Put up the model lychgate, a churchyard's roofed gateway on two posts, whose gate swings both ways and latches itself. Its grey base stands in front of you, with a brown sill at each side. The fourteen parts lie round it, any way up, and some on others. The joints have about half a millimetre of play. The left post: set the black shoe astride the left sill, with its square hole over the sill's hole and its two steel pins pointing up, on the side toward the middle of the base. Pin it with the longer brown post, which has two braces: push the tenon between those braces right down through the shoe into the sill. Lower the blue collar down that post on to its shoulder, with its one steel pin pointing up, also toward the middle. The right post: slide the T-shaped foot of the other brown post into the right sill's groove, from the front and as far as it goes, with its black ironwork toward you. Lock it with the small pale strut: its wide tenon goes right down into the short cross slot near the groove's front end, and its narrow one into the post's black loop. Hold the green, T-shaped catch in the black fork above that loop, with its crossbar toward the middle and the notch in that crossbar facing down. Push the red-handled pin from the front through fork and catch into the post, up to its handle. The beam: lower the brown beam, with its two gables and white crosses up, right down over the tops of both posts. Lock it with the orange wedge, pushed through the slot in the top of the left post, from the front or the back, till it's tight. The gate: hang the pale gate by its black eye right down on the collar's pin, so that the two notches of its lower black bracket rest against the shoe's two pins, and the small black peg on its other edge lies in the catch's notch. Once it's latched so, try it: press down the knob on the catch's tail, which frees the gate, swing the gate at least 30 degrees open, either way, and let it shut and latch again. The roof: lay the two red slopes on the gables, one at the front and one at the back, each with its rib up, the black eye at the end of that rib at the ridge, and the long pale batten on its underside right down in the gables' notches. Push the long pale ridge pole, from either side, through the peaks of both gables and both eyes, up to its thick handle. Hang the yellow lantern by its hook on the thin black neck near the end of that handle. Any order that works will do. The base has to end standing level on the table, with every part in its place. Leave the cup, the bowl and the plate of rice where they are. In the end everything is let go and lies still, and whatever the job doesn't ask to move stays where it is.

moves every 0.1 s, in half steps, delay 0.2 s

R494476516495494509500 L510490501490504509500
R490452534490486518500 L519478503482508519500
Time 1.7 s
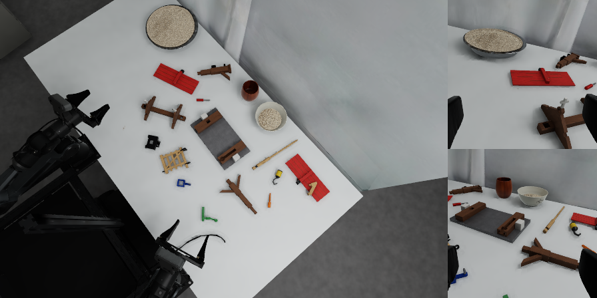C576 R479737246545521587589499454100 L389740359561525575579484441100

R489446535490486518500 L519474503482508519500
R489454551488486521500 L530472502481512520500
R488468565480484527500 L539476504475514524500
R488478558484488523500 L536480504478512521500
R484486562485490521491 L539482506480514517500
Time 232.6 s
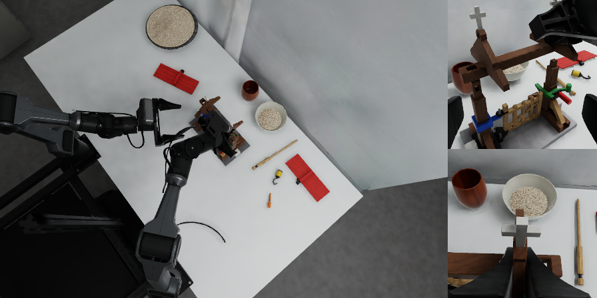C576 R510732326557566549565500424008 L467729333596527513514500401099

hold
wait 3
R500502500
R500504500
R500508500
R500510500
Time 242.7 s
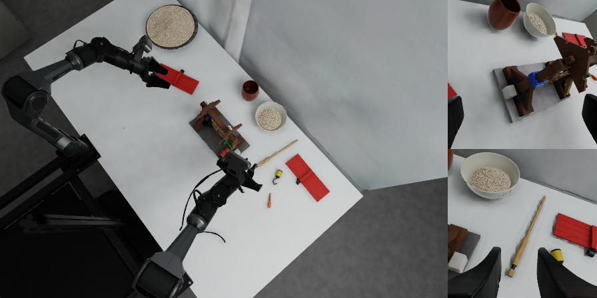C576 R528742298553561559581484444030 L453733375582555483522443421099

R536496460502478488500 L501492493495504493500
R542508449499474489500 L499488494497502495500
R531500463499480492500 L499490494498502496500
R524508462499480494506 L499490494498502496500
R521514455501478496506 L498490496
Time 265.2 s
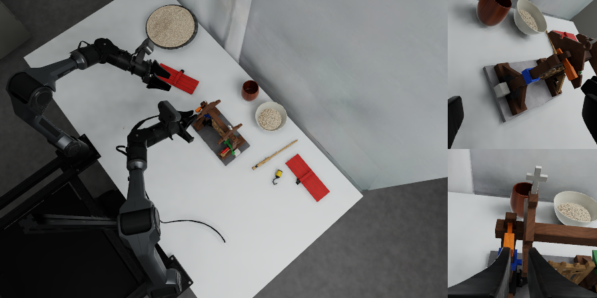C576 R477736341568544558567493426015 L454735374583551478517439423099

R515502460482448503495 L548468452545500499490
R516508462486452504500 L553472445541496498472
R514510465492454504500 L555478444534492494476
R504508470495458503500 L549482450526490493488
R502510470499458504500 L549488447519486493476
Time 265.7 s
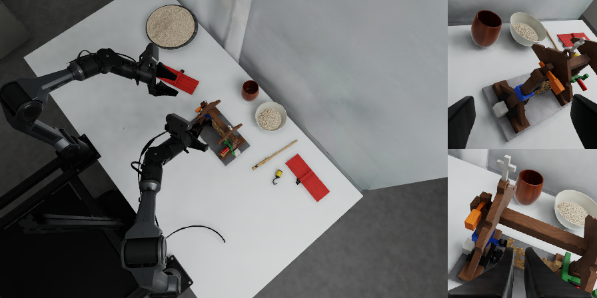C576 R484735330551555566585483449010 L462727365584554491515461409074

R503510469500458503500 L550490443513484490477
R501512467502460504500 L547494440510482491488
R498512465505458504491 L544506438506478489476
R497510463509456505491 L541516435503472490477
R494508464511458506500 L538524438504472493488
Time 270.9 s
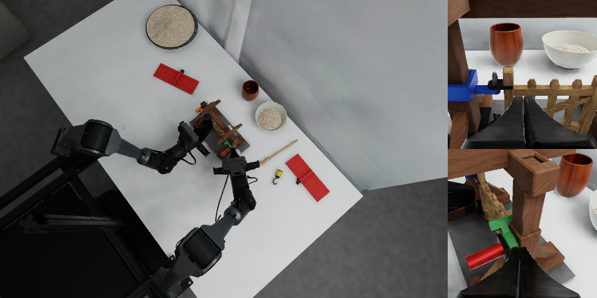C576 R511760316486542590599500515000 L491763339574523563564500423000

R497508495
R498508496
R498508496
R498506496
R497506497
R500506497
R500506497
R500506497
R498506499
R498504499
R501504498
R501504498
R501504498
R501504498
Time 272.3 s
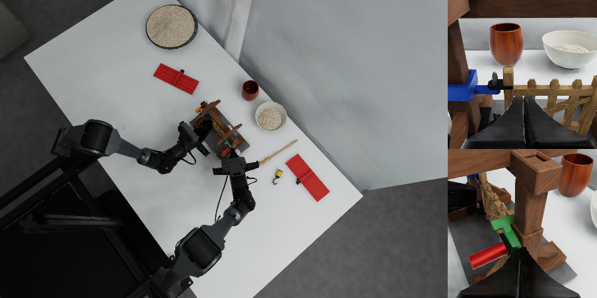C576 R511760316486541590599500515000 L491763339574523563564500423000

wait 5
L506500505
L512500510
L518500513
L521502515
L524502512
L524502509
L523502506
L523500506
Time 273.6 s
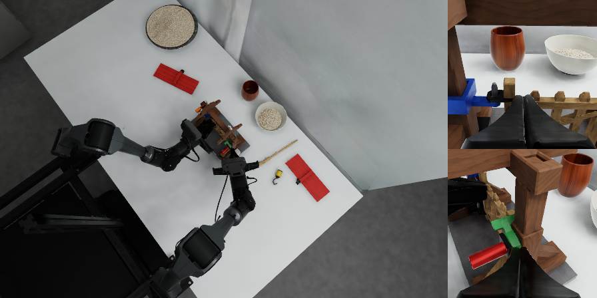C576 R511760316486541590599500515000 L494762342574522563565498424000

R500492500 L521500509
R501484498 L517502511
R503478497 L512502510
R503478500 L509502508
R504474501 L507504504
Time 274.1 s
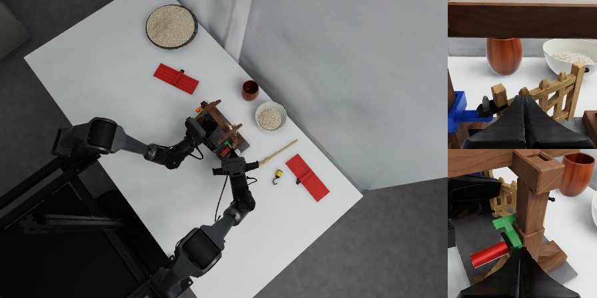C576 R511760316485542589599500516000 L497762344574522563565498424000

R506468502 L506504502
R507464501 L504504501
R509458502505502497500 L503504503
R510458503507504498500 L503504503
R511460506507502498500
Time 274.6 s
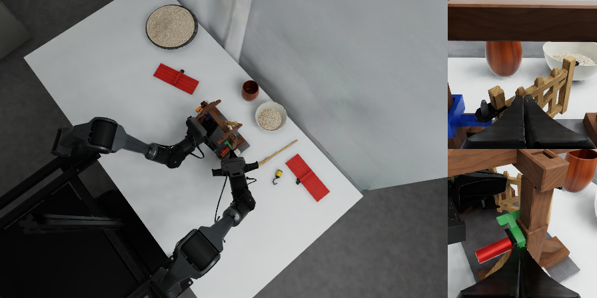C576 R510760315485545588599501517000 L498762344574523563565498424000

R511458509510502498500
R512456510511502499500
R513454513513504497500
R513452513513504497500
R513456513513502497500
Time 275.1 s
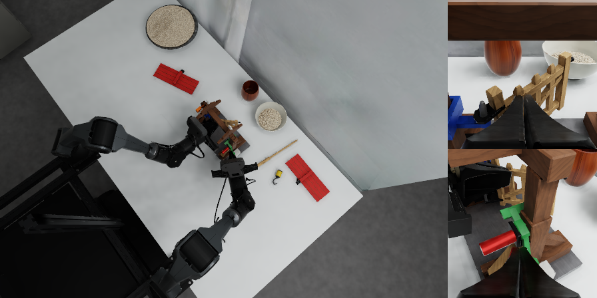C576 R509761313484548587599501517000 L498762345575523562564499423000

R511464512511502499500
R505476509507500501500
R499486504
R497494503
hold
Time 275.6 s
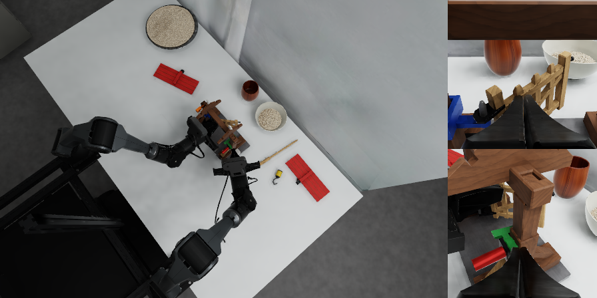C576 R511756315487544589599500515000 L498762345575523562564499423000

hold
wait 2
L485502490
L474502481
L466502475
L469492472
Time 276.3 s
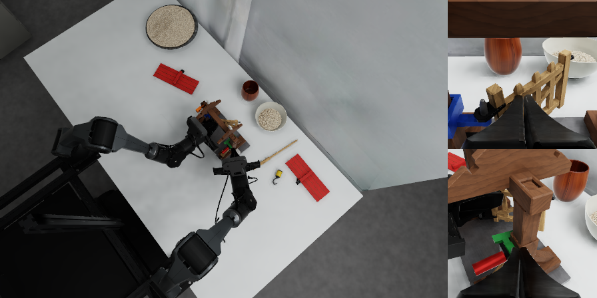C576 R511755315486543589599500515000 L498763345574524562564500423000

L475484474
L479480478499500494500
L483476480501500493500
L483480480499498494500
L481482479498498493500
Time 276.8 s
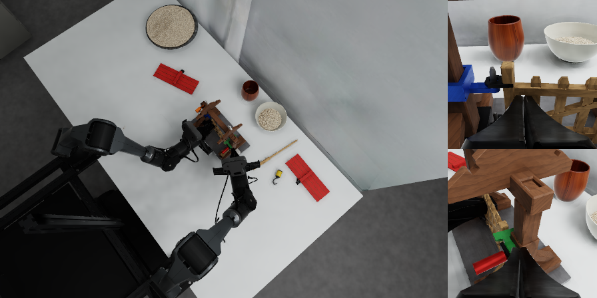C576 R511755315486543589599500516000 L493766342574526562564502423000

L481484479498498493500
L486482483498500493500
L492482488499500494500
L495480491499500494500
L495480491499500494500
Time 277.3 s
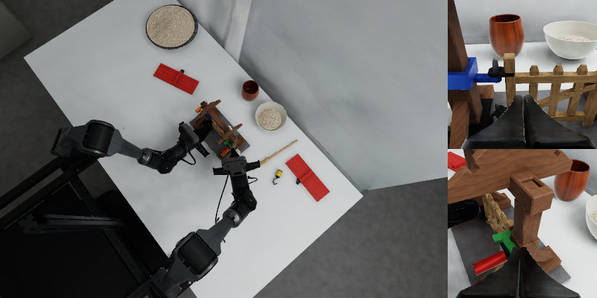C576 R511755315486543589599500516000 L490766340574526562564502423000

L495482491499500494500
L496482492499500494500
L498486493
L498490496
L498496496
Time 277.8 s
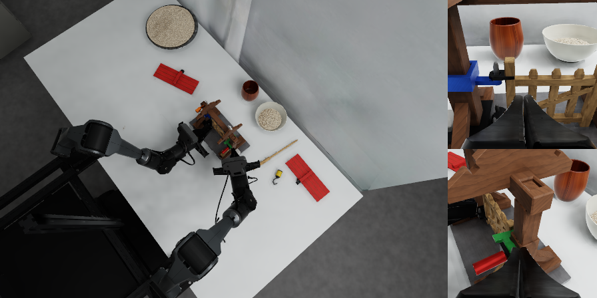C576 R511755315486543589599500516000 L490764339575525562564501423000

hold
hold
hold
hold
R503496471495510493500 L490478484491500492500
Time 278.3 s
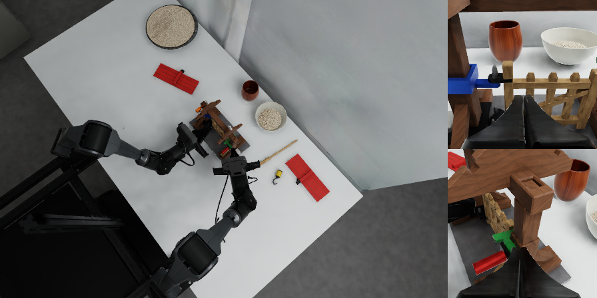C576 R511755315486543589599500516000 L489763338575524562564500423000

R508494444492520488500 L483454467482502487500
R510494441490522487500 L483452465480504486500
R530492439491530482514 L491450461473506483514
R544494438492536478507 L496454461466508482507
R566496440491542477508 L502452460460510480506
R582498446491546477500 L508450460458510478500
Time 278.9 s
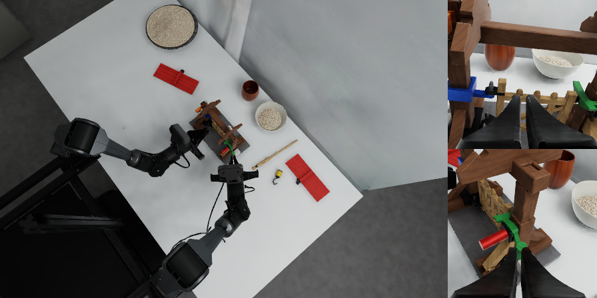C576 R512754306499548588600493505006 L487754333578523559562484423006

R593502457490544481512 L511454465460512480508
R596506466490542487509 L514456467461512481507
R577506473492534491505 L512468473470510486500
R579508480491532495510 L515468476473510488507
R585512482491534498509 L516462474473512485507
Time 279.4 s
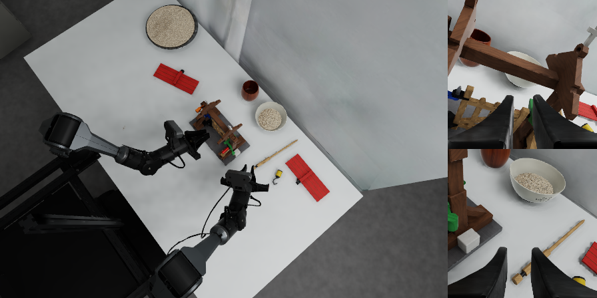C576 R528753298529550581595480478020 L488743327584524549554454430015

R583514481491532498500 L518460476473512485500
R586518481493534502509 L519454477472512484507
R588522482492534504509 L521452478472512484507
R584522484492532506500 L518454481476510485500
R582526483492532509500 L517450483474510484500
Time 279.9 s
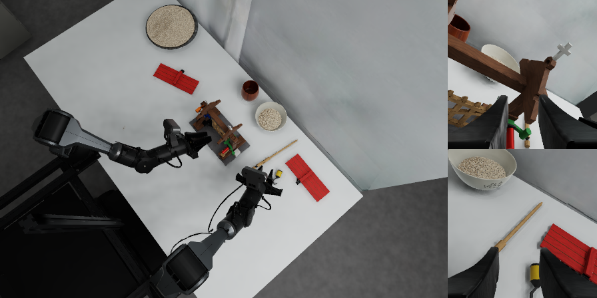C576 R544756296546553571588477459035 L490736322589524540545435438025

R584530484494532513500 L515446482472512484500
R575530485495530512500 L517450483473512485500
R575534485497530516500 L515446482473512485500
R575538485497532519500 L514442480472514484500
R563534487499528517500 L511448483475512487500
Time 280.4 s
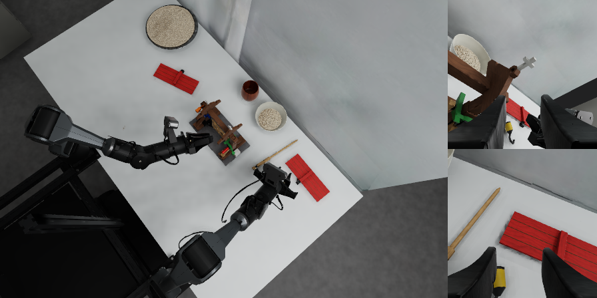C576 R560761295557558559579481442038 L492726318593520531534419451027

R557538488500526518500 L510448485476512488500
R551536488502524520500 L509450486478512489500
R547534490502522517500 L507454485478512489500
R536526488501518514500 L506462489484510492500
R529522490501516514500 L503468490485510493500
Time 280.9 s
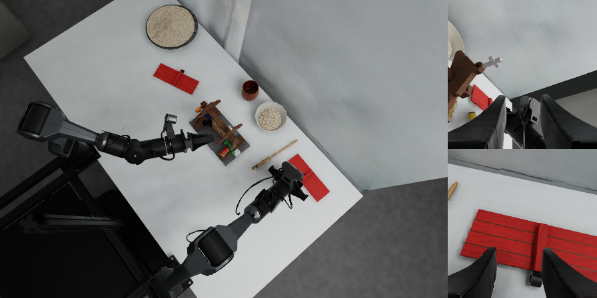C576 R573768294559564548570489429038 L493717315596516522523409467027

R523520491501514511500 L502474491488510495500
R520518491501512511500 L502476491488508495500
R518516491502510510500 L504480493491508495500
R516514490501508508500 L504480493493506496500
R515512492501508508500 L502480494493506496500
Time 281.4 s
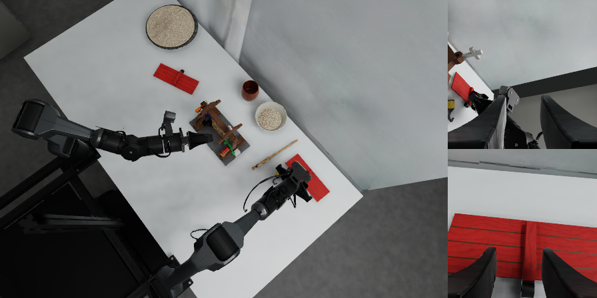C576 R578773294559568544563495422038 L493712313598514516518404478027

R515512492501508508500 L502480494493506496500
R512510492499506507500 L503482497494506498500
R506508492499504504500 L504486498
R504504493 L504490498
R502500494 L504492498
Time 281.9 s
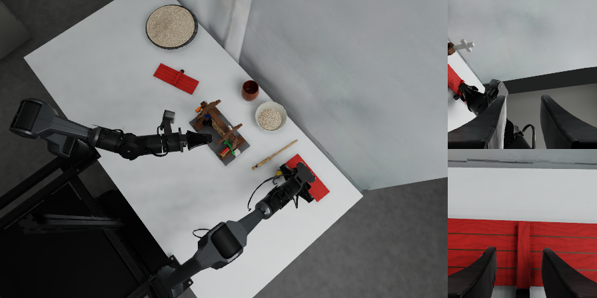C576 R581776293558570542559499420038 L492710312598513513515402484027

R502498494 L506492499
R502498494 L504492498
R502500494 L503494500
R502500494
R501498496
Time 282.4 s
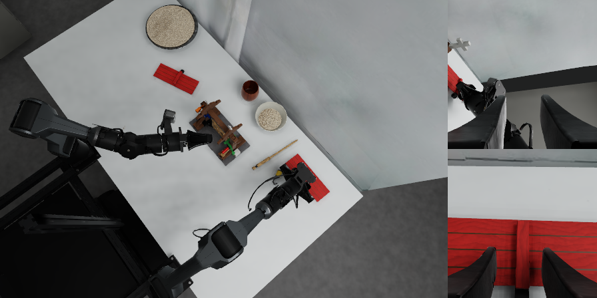C576 R581776293557571542559499419038 L493709312598513512515402484027

hold
hold
hold
R506506505
R511512509
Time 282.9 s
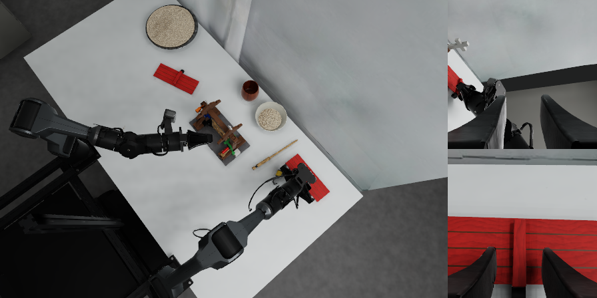C576 R581776293557571541559499419038 L493709312598513512515403483027

R511516509
R509520508
R509520508
R509518508
R509516508
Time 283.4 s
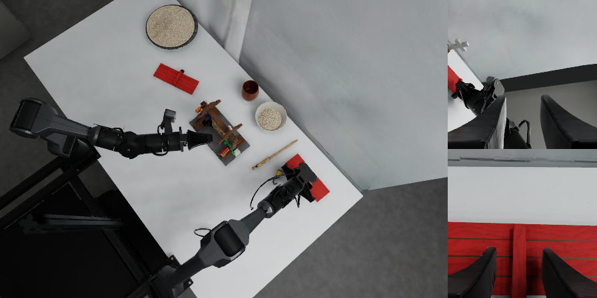C576 R583778294558571541559499419038 L493708312598513512515403483027

R508516506
R508514506
R505510504
R503508503
R502506501
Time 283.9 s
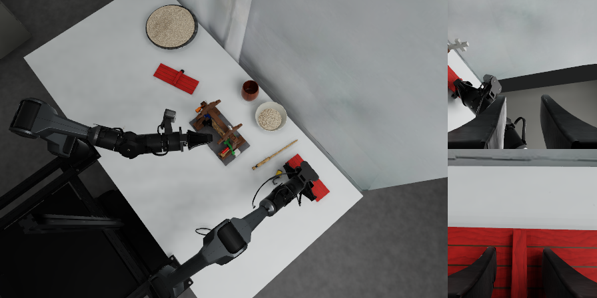C576 R585780295558571541559499419038 L493708312598513512515403483027

R500504500
R500504500
R500504500
R500504500
hold
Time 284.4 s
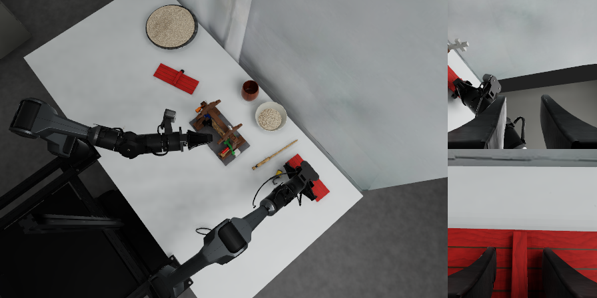C576 R585781296557571541559499419038 L493708312598513512515403483027

hold
R498502499499500502462
R498502499500500500462
R498502499500500500478
R499502502500500500489
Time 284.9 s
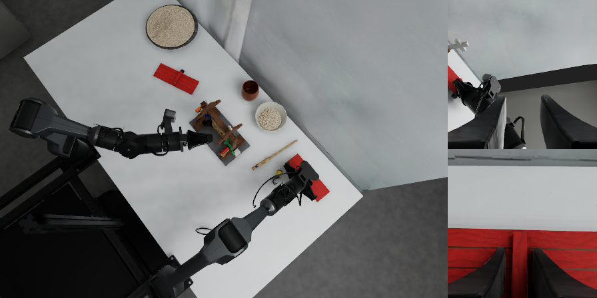C576 R585781296557571541559499419017 L493708312598513512515403483027

R497502500500500500489
R498502499500500500489
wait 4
R499496502
R499490502
R499486502
R499480502
R499460502
R499438502
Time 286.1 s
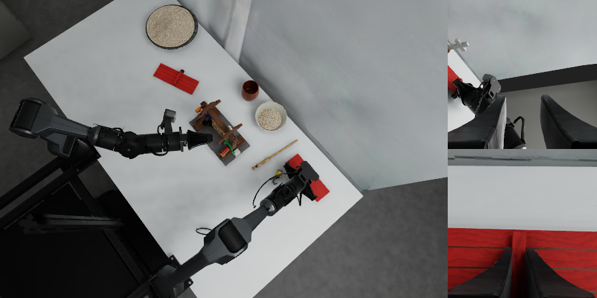C576 R585781296557571541559499419012 L493708312598513512515403483027

R473416501507506504490
R448402501515510507490
R426396501519514511490
R413396508521514512490
R409394513519512511490
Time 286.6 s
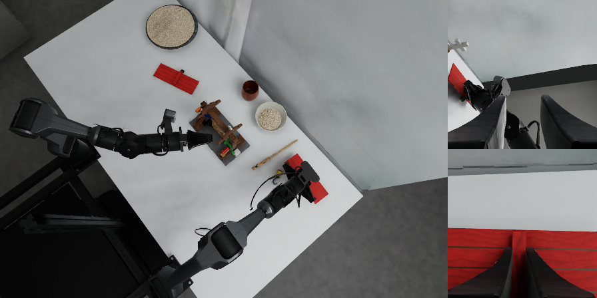C576 R580771293556572540555504417012 L493708312598513512515403483027

R406392516519512508490
R406392516517508504490
R406392516519506503490
R406394516517504501490
R406394516516504500490
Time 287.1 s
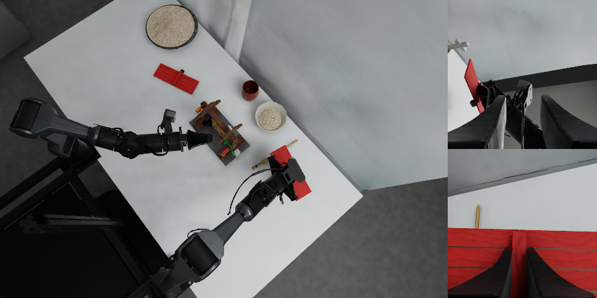C576 R561751295555571545547519414012 L493708312598513512515403483027

R405396517514500499490
R405398514513498497490
R404402512508496496490
R403406510507494495490
R406414507501492493490
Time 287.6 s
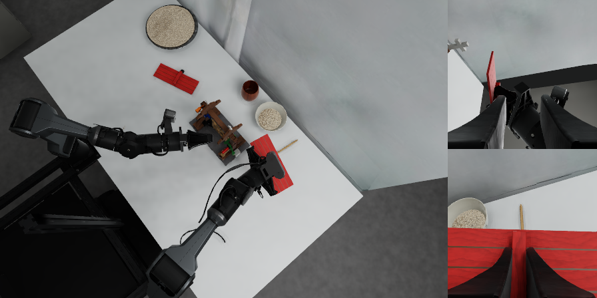C576 R542731299555566551546528416012 L493708312598513512515403483027

R407422506498490493490
R429444501494490495490
R453458500494492495490
R470468501497494495490
R480470499497494495490
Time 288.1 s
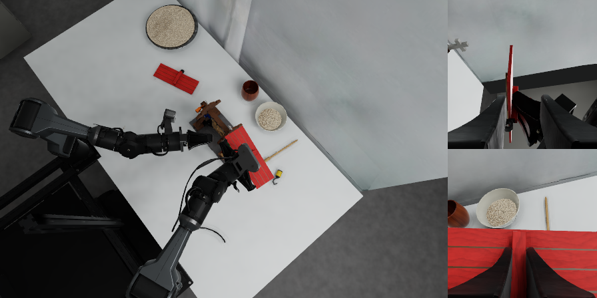C576 R523718301552565555552526419012 L493708312598513512515403483027

R483470499498494493490
R483470502498494493490
R482468503499496494490
R485470503499496494490
R490470502499496494490
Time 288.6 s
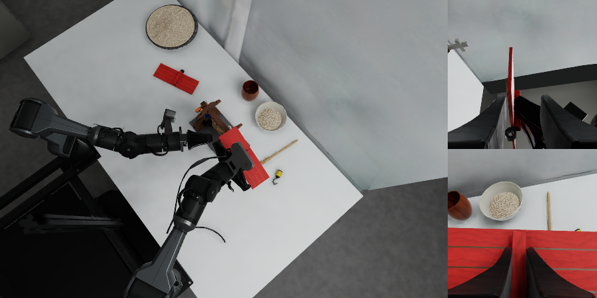C576 R519716300551567554554523419012 L493708312598513512515403483027

R496474502
R500474500
R500476500
R499476502
R499476502
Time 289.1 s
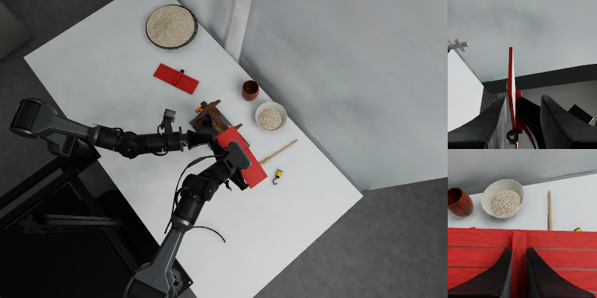C576 R518716301551568553555522420011 L493708312598513512515403483027

R499480502
R500488500
R500494500
hold
hold
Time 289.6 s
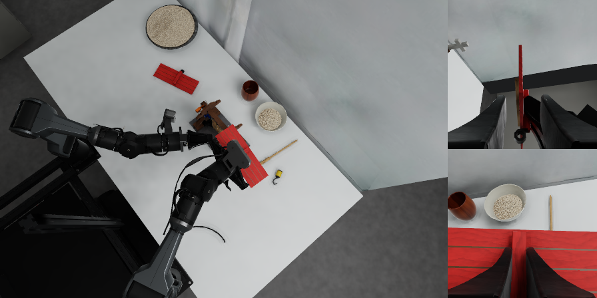C576 R517713301552566555556522420011 L493708312598513512515403483027

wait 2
L512502502
L525502505
L533506507498502499500
L536516504
L528522500
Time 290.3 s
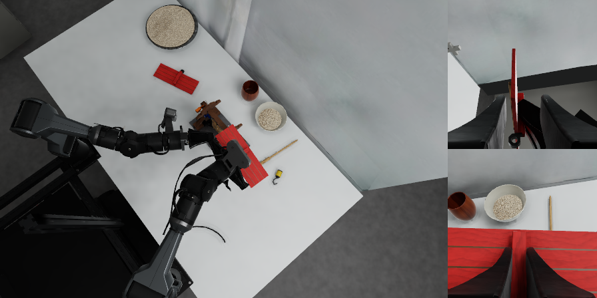C576 R517713301552566554556521420011 L495706313599511512513402483027

L524520499
L524518499
L523518501
L523520501
L521520499
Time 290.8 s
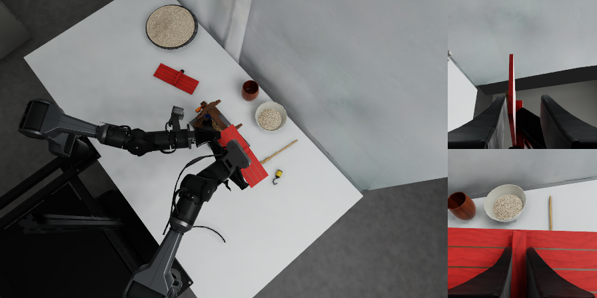C576 R517713301552566554556521420011 L499707314599510511512402483027

L521520499
L515520497
L510518498
L507518498
L507518498
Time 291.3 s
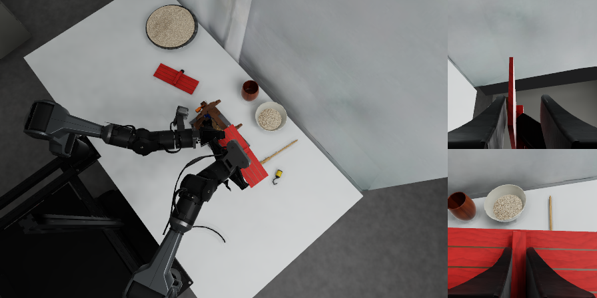C576 R517713301552566554556521420012 L502707314599510511512402483027

L507518498
L507518498
L504514498
L501508498
hold
hold
